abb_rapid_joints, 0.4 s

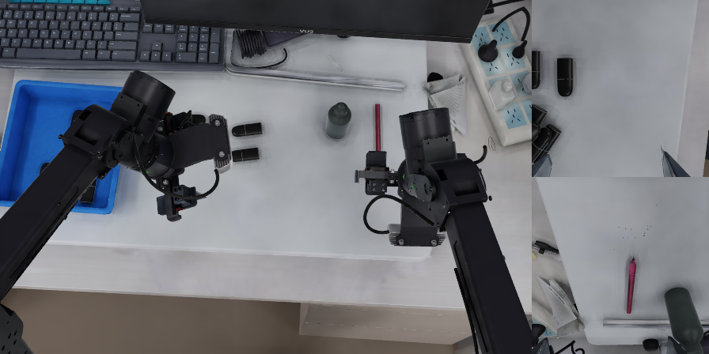R joints 17 92 84 -56 6 -170, 379 -212 124, 40 3 -92, -7 100 0, 69. L joints -23 99 91 -63 20 51, 341 100 130, 12 -44 -89, -97 -24 -2, 69. Camera -1 -39 1110, 33 3 -94, 10 -99 0
T_ROB_R: MoveAbsJ [16.6,92.3,83.7,-56.2,5.5,-169.5], vmax, fine, tool0;
T_ROB_R: g_MoveTo 69.2;
T_ROB_L: MoveAbsJ [-22.8,98.8,91.5,-62.7,20.1,50.7], vmax, fine, tool0;
T_ROB_L: g_MoveTo 69.4;

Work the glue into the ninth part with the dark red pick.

T_ROB_R: MoveAbsJ [16.3,92.2,83.7,-56.1,5.8,-169.3], vmax, fine, tool0;
T_ROB_R: g_MoveTo 69.5;
T_ROB_L: MoveAbsJ [-22.7,98.7,91.1,-63.2,20.4,51.0], vmax, fine, tool0;
T_ROB_L: g_MoveTo 69.8;
